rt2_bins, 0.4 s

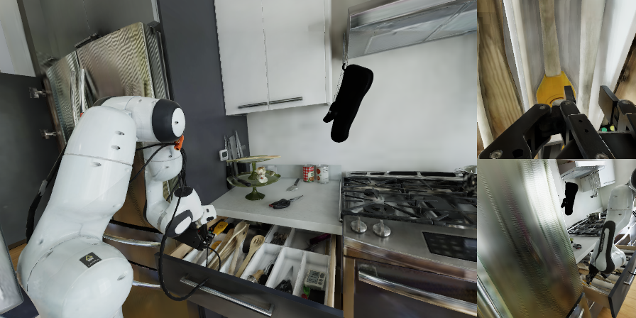R 523 142 -97, 41 14 -90, 1 99 16, 28. Camera -130 -414 431, 87 46 -17, 45 -89 -9

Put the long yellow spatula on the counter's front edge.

0 133 128 117 128 128 128 172
